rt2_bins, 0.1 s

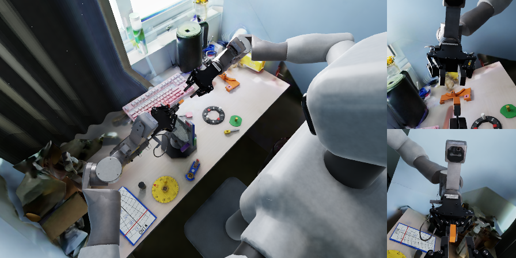R 399 -30 333, -10 99 -1, 89 10 44, 20. L 400 33 303, 11 -99 -3, -93 -9 -36, 2. Camera 91 256 798, 37 -36 -85, -69 -72 0

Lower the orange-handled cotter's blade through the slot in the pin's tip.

0 128 127 127 128 130 128 183 128 128 128 128 128 128 255
